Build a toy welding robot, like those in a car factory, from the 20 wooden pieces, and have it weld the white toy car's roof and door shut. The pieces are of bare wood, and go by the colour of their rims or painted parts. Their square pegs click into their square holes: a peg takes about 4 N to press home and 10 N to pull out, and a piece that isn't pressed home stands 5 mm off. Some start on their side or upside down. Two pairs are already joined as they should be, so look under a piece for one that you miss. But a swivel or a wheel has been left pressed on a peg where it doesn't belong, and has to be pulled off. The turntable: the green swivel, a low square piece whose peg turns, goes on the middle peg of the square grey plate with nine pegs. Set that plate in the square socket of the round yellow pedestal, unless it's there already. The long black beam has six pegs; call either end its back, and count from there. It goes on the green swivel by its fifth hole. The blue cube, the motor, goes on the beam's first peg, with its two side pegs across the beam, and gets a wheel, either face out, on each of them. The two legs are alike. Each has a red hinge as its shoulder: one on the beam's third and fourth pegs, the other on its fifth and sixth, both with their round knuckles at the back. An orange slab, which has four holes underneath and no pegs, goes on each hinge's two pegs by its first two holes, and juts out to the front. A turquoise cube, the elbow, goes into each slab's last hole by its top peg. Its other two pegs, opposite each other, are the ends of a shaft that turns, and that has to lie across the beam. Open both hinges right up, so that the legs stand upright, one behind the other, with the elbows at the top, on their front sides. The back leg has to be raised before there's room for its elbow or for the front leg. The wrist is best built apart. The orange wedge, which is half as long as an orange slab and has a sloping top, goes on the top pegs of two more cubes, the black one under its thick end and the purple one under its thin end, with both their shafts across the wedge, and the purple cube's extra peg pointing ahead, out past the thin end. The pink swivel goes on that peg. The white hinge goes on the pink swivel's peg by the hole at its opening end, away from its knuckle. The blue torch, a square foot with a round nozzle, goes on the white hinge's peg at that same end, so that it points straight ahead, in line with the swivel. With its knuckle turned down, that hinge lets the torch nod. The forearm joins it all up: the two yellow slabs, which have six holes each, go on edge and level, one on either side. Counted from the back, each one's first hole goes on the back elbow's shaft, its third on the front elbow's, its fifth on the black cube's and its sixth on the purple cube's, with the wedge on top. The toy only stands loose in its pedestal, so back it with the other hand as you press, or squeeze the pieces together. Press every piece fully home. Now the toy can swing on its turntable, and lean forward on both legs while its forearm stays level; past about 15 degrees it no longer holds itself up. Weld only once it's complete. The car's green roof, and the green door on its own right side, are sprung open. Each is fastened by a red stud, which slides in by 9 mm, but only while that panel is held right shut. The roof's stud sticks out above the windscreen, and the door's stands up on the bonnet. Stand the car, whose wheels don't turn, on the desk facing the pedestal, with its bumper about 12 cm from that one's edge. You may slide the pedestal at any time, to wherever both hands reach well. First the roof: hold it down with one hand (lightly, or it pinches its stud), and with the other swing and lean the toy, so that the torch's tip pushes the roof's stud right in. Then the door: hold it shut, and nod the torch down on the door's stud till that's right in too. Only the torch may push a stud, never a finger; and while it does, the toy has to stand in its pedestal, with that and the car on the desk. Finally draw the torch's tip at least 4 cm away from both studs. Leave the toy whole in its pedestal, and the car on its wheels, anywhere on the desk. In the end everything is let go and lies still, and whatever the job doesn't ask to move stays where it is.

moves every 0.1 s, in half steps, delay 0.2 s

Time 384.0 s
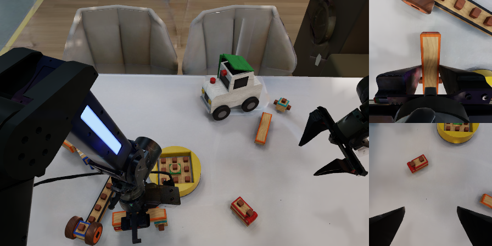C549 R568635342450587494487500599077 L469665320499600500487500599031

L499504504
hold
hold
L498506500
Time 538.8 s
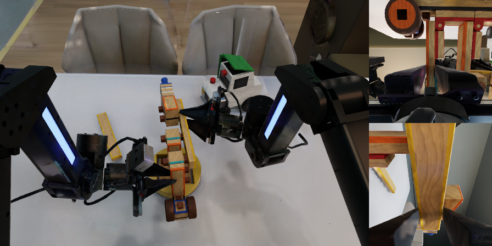C549 R495631372403499523501400499031 L493640332596527512488499599015

R506500503
R504500503
hold
hold
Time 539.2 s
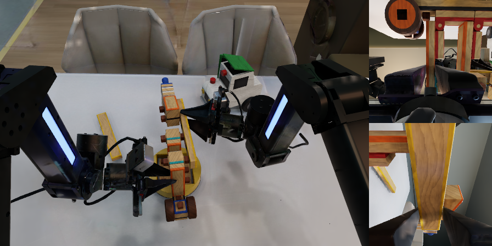C549 R496631372403499523501400499031 L493640332596527512488499599015

hold
hold
R502500502500504500490
hold
R502500502500504500490
R502500502500506500490
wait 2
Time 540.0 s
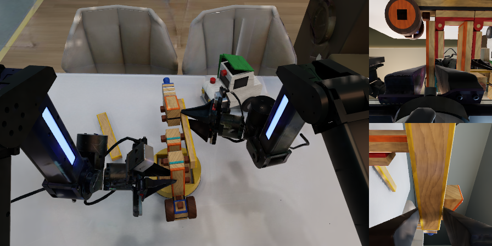C549 R496631372403499525501400499031 L493640332596527512488499599015

R500500500502504500490
hold
hold
hold
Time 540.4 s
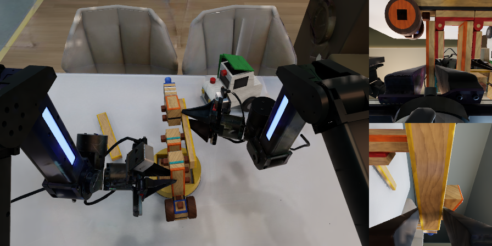C549 R496631372404499527501400499031 L493640332596527512488499599015

hold
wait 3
R498500502500502500490
hold
R498500502
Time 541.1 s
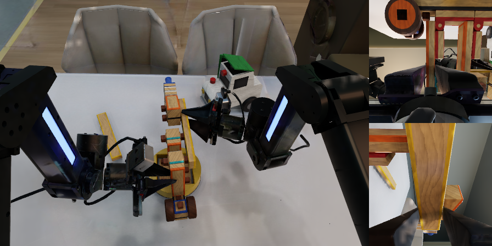C549 R496631372404499528501400499031 L493640332596527512488499599015

hold
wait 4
L498500500500500500521
L498500500500500500521
L484496498500500500516
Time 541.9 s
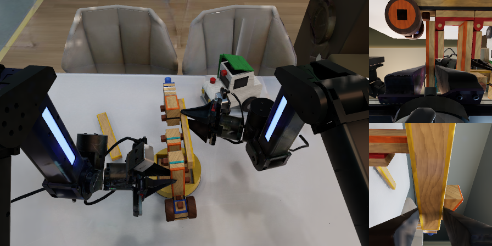C549 R496631372404499528501400499031 L493640332596527512488499599015

L468490498
L460484497498496502500
L464480495494492503500
L469480494487482510500
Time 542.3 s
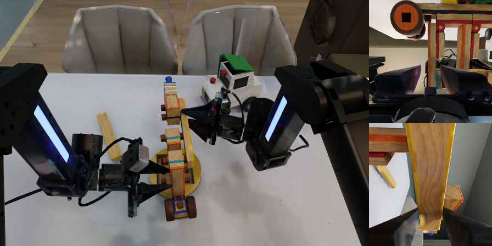C549 R496631372404499529501400499031 L490639332595528512487500599035

L470482496482474516500
L469482502478470517500
L467480504478468517500
L467478504476468517500
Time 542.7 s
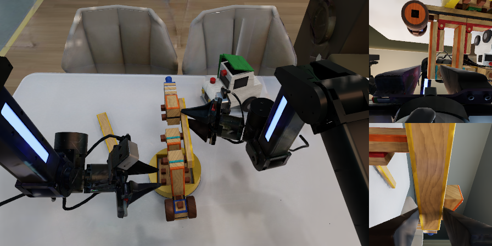C549 R496631372404499529501400499031 L485636330592534519478506597035

L469480502476468517500
L469480502473466519510
L472478500473466519510
L472474500474466517513
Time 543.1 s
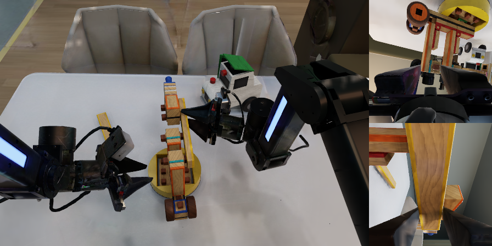C549 R496631372404499529501400499031 L479631330581549531456516588037

L476474499474468517509
L482474502474468517511
L487470506475466519508
L499468510478466517512
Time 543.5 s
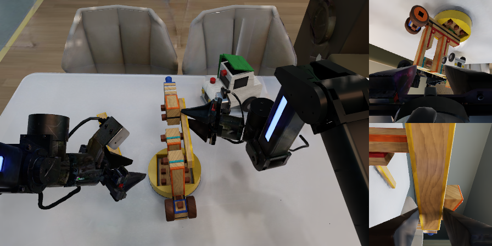C549 R496631372404499529501400499031 L474626330568563537437524574053

L508470513476466517509
L516476514476466517511
L520482515478464517508
L522490513478464517512
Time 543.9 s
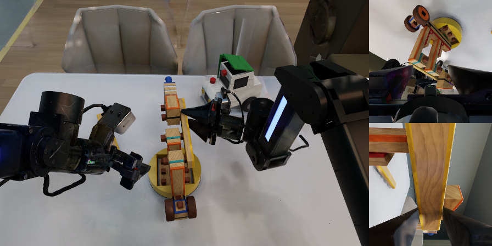C549 R496631372404499529501400499031 L475621331554575538424525559065

L524494515478464517508
L526496516478464517508
L526496516480464517505
L526500514479464519500
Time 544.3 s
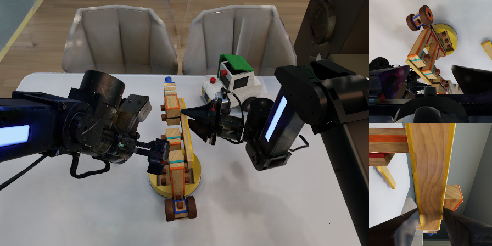C549 R496631372404499529501400499031 L481620333535587533410523536080

L524500513479464519500
L525504511477464519500
L525504511478464517500
L523506509479466519500
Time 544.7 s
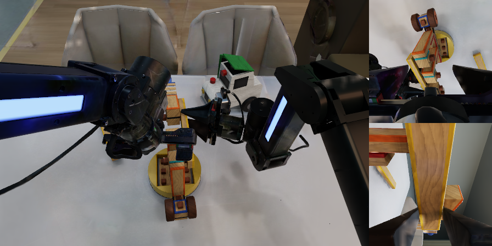C549 R496631372404499529501400499031 L488620335519595525402515515083

L519508509479466519500
L517510508486474516500
L511510506490482511500
L509506507495488507500
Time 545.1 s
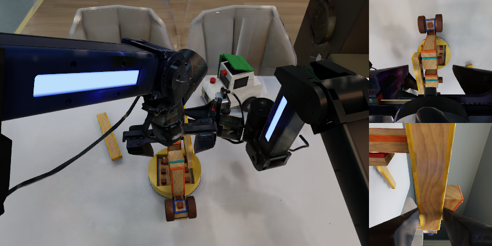C549 R496631372404499529501400499031 L494623337505599513400505494083

L503500508499492506500
L499504508503496504500
L497508508
L499512510
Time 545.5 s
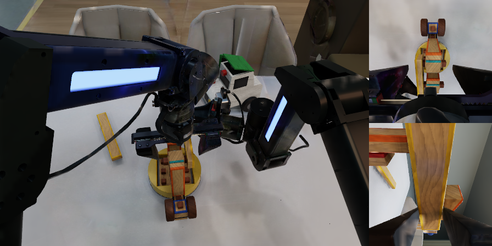C549 R496631372404499529501400499031 L496624337500600508401501488083

L499514510
L497510510
L497504508
L497500508
